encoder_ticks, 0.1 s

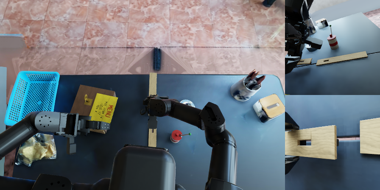R joints -66 -16 107 -69 54 -10 49, 535 -30 47, 48 3 -88, -4 100 1, 43. L joints -70 87 -96 -119 -57 -40 12, 313 185 236, 15 -84 -53, 21 55 -81, 33. Camera 40 -1 1257, 40 2 -92, 8 -100 1
1295,1871,3261,1259,2666,1935,2601,43,1249,3037,951,699,1396,1587,2185,33

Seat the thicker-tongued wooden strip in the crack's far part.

1297,1880,3264,1279,2666,1930,2597,0,1228,3087,970,675,1384,1548,2127,33
